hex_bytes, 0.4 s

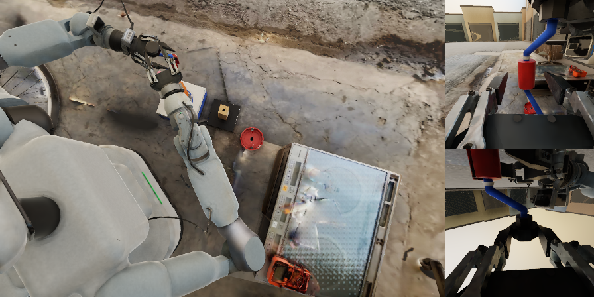R -203 666 359, -41 0 91, -91 0 -41, 40. L -177 756 372, 94 0 -35, -35 0 -94, 60. Camera 1253, 0 99 11, 100 0 0

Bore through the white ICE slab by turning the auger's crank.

800800800800800800FFF8057F688F8008008006B7
